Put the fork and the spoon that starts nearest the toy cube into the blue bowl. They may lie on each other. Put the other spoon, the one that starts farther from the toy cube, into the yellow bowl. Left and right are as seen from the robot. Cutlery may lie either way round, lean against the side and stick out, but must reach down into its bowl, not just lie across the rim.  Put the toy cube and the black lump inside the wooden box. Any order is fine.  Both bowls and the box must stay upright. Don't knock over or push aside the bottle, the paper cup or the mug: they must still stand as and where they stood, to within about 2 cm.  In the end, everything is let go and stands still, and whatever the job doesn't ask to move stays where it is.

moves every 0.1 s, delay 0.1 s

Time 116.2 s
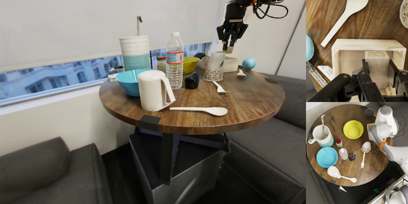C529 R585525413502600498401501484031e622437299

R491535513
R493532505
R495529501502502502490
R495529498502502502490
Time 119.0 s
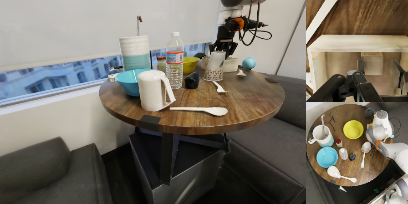C529 R582539415499600501401500483042e620438304

R506452499501483500500
R496443488501475500500
R486438478502469500500
R472444467503465501531
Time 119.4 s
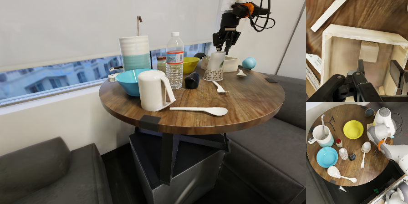C529 R581525413498600504407500464042e622436298

R463451459503463501531
R457464455503462501528
R456474452502462501519
R457485451502462502510
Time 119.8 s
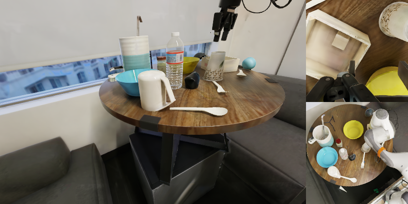C529 R570512403495600506422500437067e624435290

R458492451502461502500
R459501452502461503500
R458507452502462503500
R457518454503462504500
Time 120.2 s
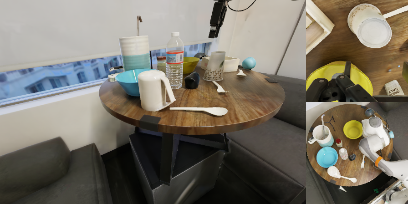C529 R555510388490599505450499413073e627434283

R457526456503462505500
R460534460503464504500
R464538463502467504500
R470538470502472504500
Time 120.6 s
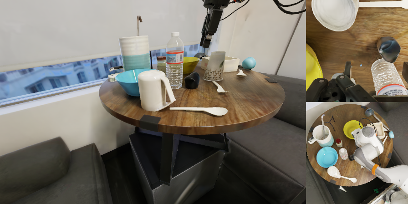C529 R542517374484599501484498401073e628434281

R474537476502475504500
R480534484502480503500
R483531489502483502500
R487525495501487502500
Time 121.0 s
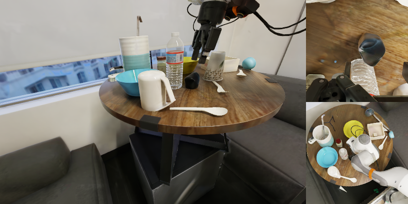C529 R535528365481598498506499400073e627434281

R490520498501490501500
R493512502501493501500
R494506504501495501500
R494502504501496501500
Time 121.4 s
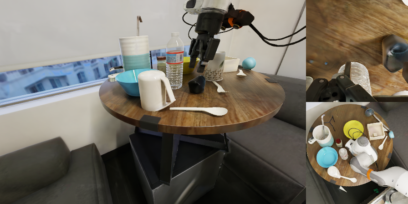C529 R534534363481598496513498401073e626434283

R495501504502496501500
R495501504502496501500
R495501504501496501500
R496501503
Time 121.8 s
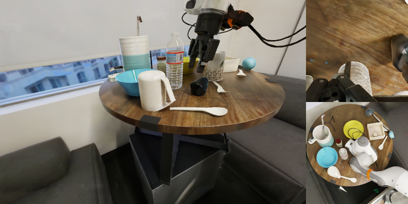C529 R533534363480598497515500401073e626434283

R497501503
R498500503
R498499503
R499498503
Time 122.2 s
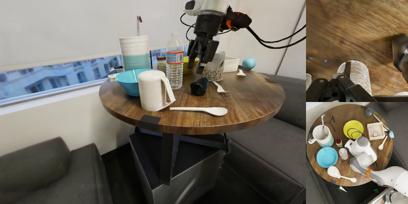C529 R532535363480598496517500401073e625434283

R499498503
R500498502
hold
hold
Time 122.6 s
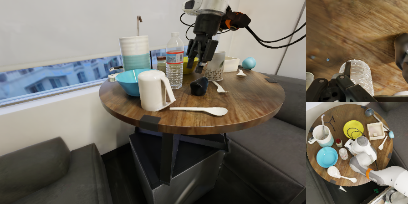C529 R532534364480598497516500401073e625434284

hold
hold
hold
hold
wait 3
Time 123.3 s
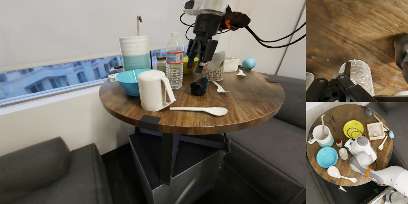C529 R532534364480598496516500401073e625434284

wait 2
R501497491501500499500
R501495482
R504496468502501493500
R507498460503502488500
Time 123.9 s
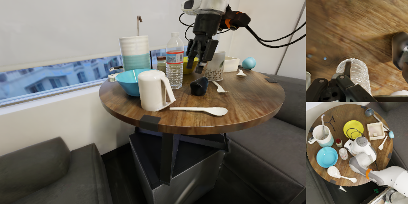C529 R531534362481598495518499402073e625434283

R509500466504502488500
R510509472504502488500
R512515480504502489500
R512516486504503491500
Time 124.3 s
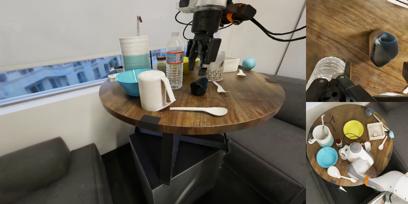C529 R532535352493600496519498402073e625434280

R510518491504503493500
R507518494503503495500
R506517497503502496500
R504516498503502496500
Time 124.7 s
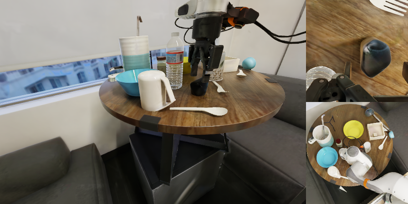C529 R534539349498600497518497402073e624434280

R503514500504502497500
R502514500504502498500
R501514500504502499500
R501514501504502500500
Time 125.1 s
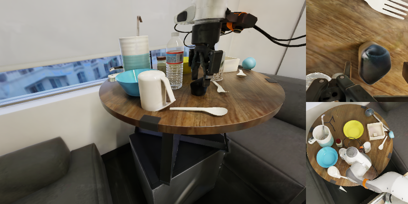C529 R534541349500600496518496402073e623434281

R501512501504502500500
R501509501504502500500
R501506501504502500500
R501505501504502500500
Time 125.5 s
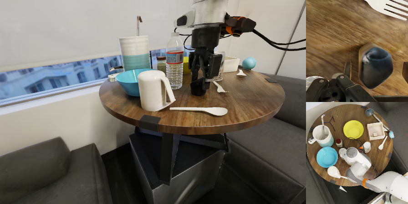C529 R534543348500600496518496402073e623434282

R501505501505502500500
R501504500504501500500
R501502499
hold
